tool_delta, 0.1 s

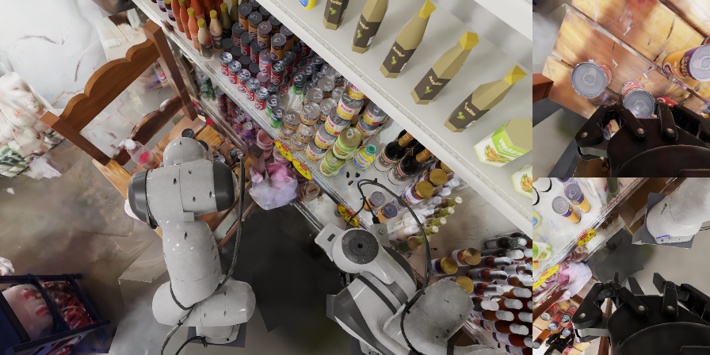R 229 964 47, 13 99 -3, 1 -4 -100, 72. L -243 1269 391, -9 100 1, 12 0 99, 56. Camera 1335, 0 95 30, 100 0 0

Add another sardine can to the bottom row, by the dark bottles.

R478540476500493497499 L501500484500500500460
